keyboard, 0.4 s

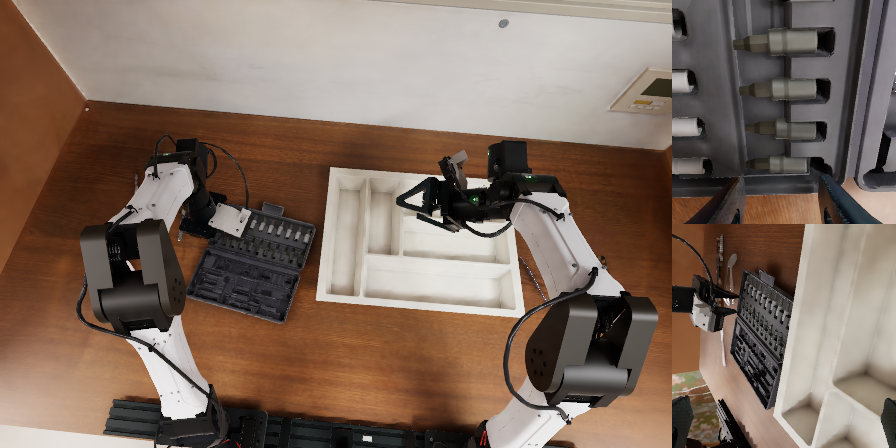R 162 666 348, -81 55 21, 58 81 10, 93. L -264 806 360, 0 100 -3, -26 -2 -97, 36. Camera 845, 2 90 43, 100 -2 0

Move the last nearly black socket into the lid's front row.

L> d53 r54 s2 k3 l7 z57
